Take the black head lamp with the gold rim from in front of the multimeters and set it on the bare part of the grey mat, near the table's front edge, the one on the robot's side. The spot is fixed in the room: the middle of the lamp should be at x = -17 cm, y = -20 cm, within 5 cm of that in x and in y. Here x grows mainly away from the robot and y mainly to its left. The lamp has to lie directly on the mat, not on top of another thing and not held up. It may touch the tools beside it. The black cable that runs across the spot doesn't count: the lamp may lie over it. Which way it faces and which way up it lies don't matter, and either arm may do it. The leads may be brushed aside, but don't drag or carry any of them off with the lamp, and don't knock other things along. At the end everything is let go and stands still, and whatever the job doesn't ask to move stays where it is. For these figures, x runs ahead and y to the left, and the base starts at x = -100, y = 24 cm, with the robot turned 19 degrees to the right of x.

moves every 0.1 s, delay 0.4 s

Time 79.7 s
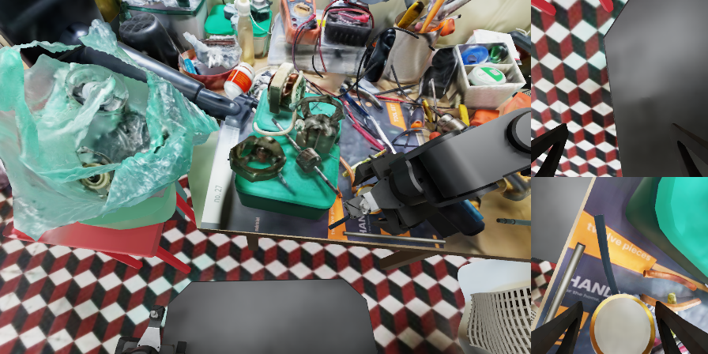C560 R544604296481597515463479591071e627533279 L433685235489598515599513490099e428588168

R504469500
R504456502504499501500
R500449504505498502500
R497450504505498502500
R495457506505498501500
R495463504504498501500
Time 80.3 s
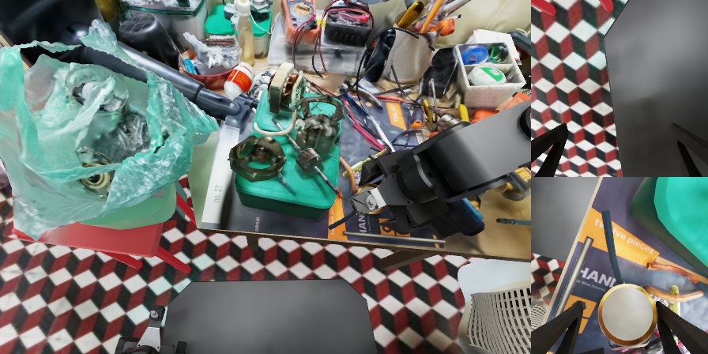C560 R546599295483598512465483592071e628530278 L433685235489598515599513490099e428588168

R495470504504498501500
R495474504505498501500
R495483501504498501500
R495488499503498501500
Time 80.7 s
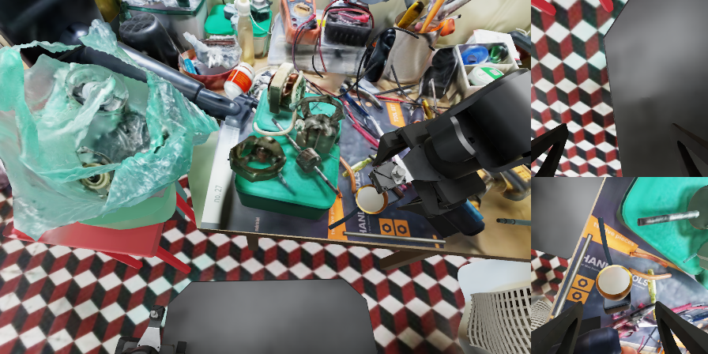C560 R546584296482598512465482592071e629522277 L433685235489598515599513490099e428588168

R496491498502497501500
R496491499503497501500
R496491500503498501500
R496491500503498501500
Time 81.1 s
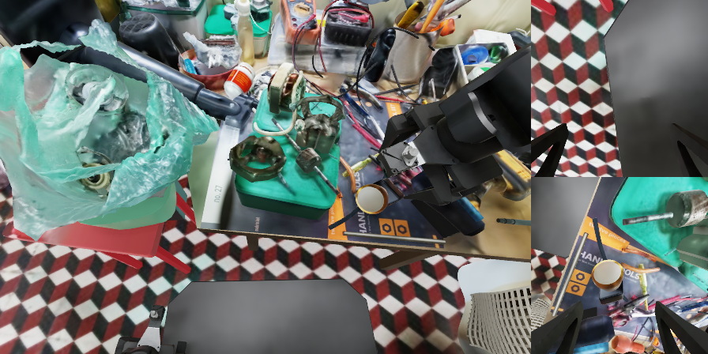C560 R546579297482597514466480592071e629518276 L433685235489598515599513490099e428588168

R496491500503498501500
R496491500503498500500
R496491500503497500500
R496491499503497501500
R497492499503498501500
R497492499503498501500
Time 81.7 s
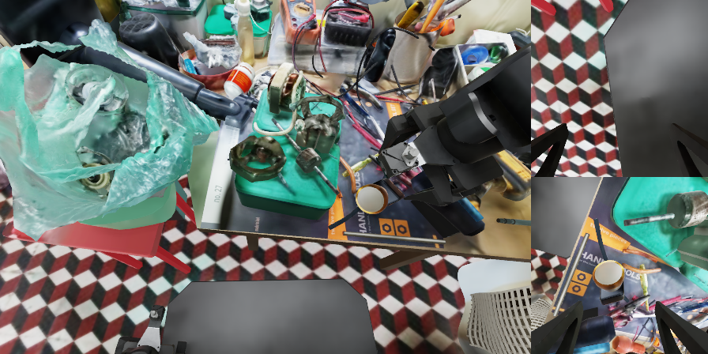C560 R546579297482597514466481592071e629518276 L433685235489598515599513490099e428588168

R497492498503498501500
R497492498502498501500
R497492498502498501500
R498492500503498501500
R498492500503498501500
R498492500503498501500
R498492500503498501500
R498492500503499500500
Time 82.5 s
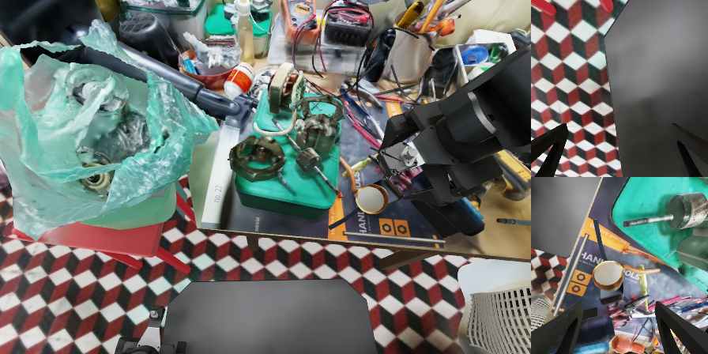C560 R545578297482597514465481592071e629518277 L433685235489598515599513490099e428588168

R498492500503499500500
R497492499502498501500
R497492499502498501500
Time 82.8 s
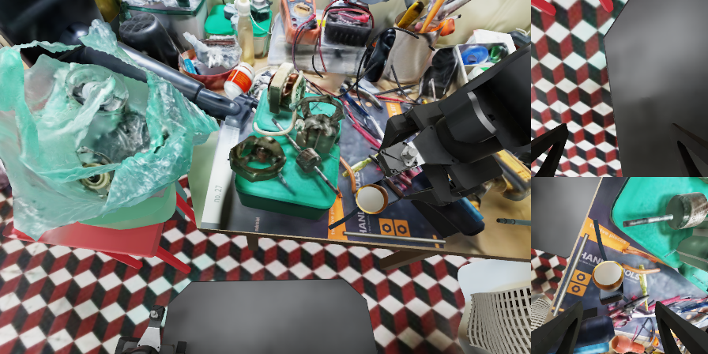C560 R545578297482597514465481592071e629518277 L433685235489598515599513490099e428588168

done
